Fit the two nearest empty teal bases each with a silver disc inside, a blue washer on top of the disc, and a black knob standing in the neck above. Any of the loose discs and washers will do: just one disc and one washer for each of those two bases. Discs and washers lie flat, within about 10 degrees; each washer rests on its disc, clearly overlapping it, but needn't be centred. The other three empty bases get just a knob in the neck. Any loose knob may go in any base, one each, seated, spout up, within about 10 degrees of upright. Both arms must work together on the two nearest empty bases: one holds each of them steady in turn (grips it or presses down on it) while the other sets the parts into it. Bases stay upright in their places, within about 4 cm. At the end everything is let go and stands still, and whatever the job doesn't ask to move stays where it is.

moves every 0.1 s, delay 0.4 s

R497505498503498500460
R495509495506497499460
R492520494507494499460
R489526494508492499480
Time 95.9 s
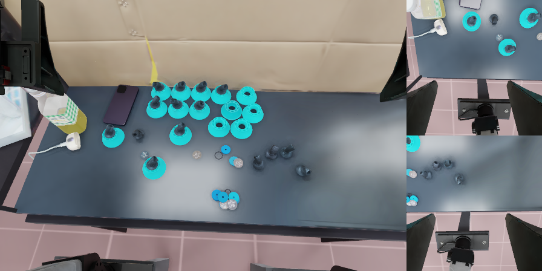C563 R570567298503589546600500494087 L432567303501588548600500498087

R488528495506491500488
R486532496505489500500
R486534498506489500500
R486534498506488500500
R486535498506488500500
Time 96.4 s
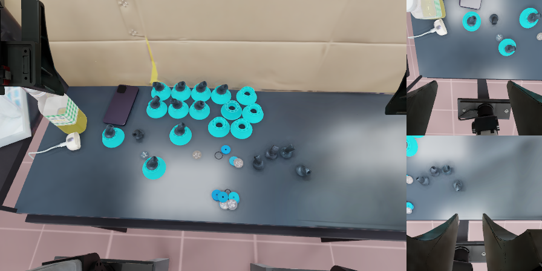C563 R569577297502585552600499497028 L432567303501588548600500498087

R485536499506488500500
R485535498506488500500
R486535498506488500500
R487536498506488500500
R487536498506488500500
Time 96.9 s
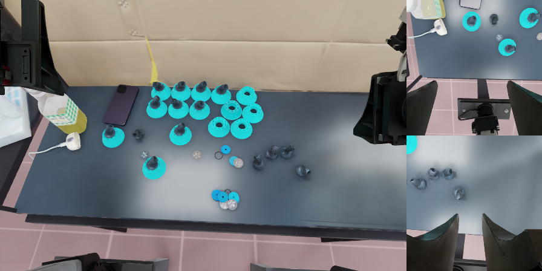C563 R565594298497581558600498508028 L432567303501588548600500498087

R487536498506488499500
R486536499507487499500
R487535499506488500500
R489522498504490500500
R490517498503491500500
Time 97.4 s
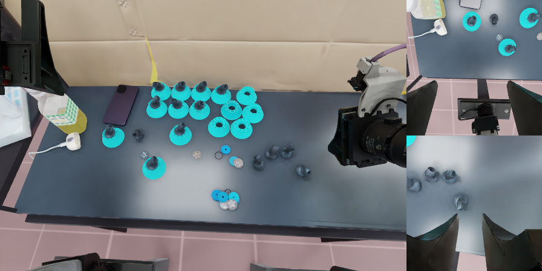C563 R562611297491577564598497518028 L432567303501588548600500498087

R490514501503491500500
R490517499502491501500
R491516499501491501500
R492514499500492501500
R494511500500494500500
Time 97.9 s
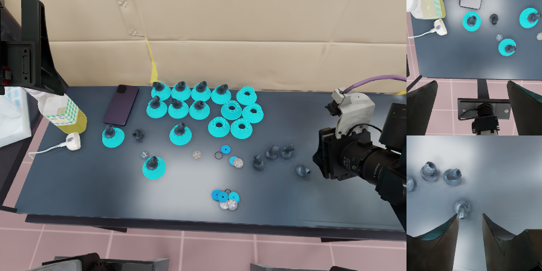C563 R560623297486573566596495526028 L432567303501588548600500498087

R495510500501496500500
R496509500501497500500
R495510500500497501500
R496510500499497501500
R496507500500497501500
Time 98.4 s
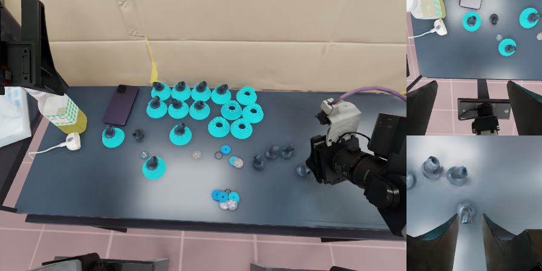C563 R558628297482573565595496531028 L432567303501588548600500498087

R495504500500497501500
R496501500501497500500
R496500501501497500500
R496500501501497500500
R496500501501497500500
